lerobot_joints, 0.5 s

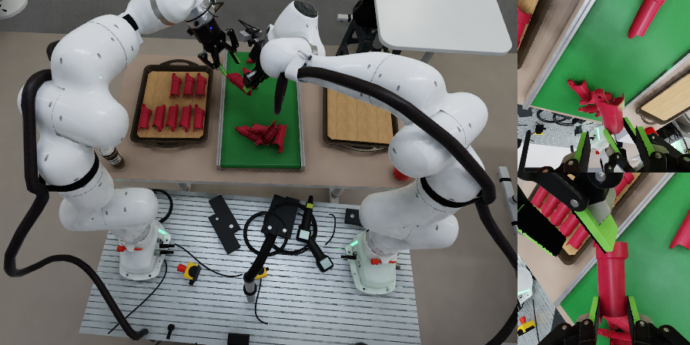R joints -14 2 54 -112 21 131 -13, 454 42 213, 0 41 -91, 68 -67 -30, 36. L joints 8 6 -27 -101 -30 101 -56, 495 111 261, -26 -49 -84, 72 -67 17, 57. Camera -274 3 1085, 42 0 -91, 4 -100 1
{"right_j1.pos": -13.6, "right_j2.pos": 1.9, "right_j3.pos": 54.3, "right_j4.pos": -112.1, "right_j5.pos": 21.1, "right_j6.pos": 131.3, "right_j7.pos": -13.1, "right_grip.pos": 41, "left_j1.pos": 7.7, "left_j2.pos": 5.7, "left_j3.pos": -27.4, "left_j4.pos": -101.2, "left_j5.pos": -29.6, "left_j6.pos": 100.6, "left_j7.pos": -55.8, "left_grip.pos": 65}

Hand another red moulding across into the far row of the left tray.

{"right_j1.pos": -13.9, "right_j2.pos": 1.5, "right_j3.pos": 54.3, "right_j4.pos": -112.3, "right_j5.pos": 22.2, "right_j6.pos": 130.7, "right_j7.pos": -14.3, "right_grip.pos": 0, "left_j1.pos": 7.4, "left_j2.pos": 5.1, "left_j3.pos": -27.7, "left_j4.pos": -102.7, "left_j5.pos": -30.0, "left_j6.pos": 102.1, "left_j7.pos": -56.0, "left_grip.pos": 65}
